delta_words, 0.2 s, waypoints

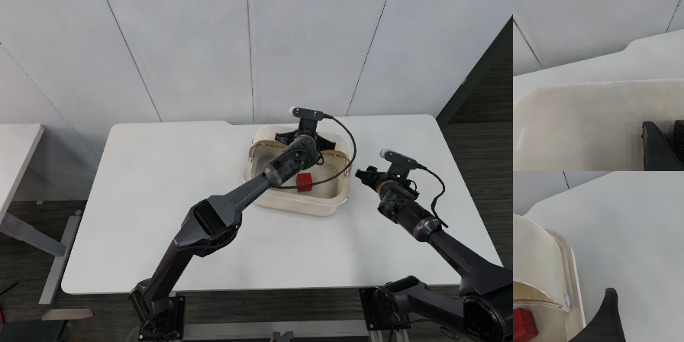R 349 734 439, 24 66 71, 91 9 -40, 65. L 129 688 552, 15 65 74, 98 1 -21, 15. Camera 959, -2 85 53, 100 2 0

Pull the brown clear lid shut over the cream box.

R tipaway 0 open 1 L left 2 down 2 near 3 tipnear 1 close 1
